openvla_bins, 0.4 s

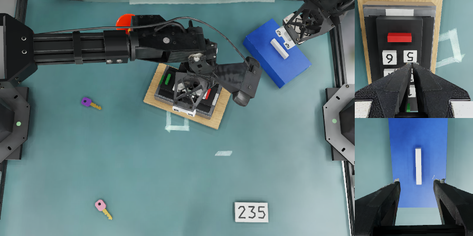R 255 -190 683, -17 5 98, 81 -56 17, 34. L 40 -60 695, 7 28 96, -34 91 -24, 0. Camera 769, -1 -21 -98

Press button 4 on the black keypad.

128 128 128 128 128 128 134 120 112 136 149 118 135 0
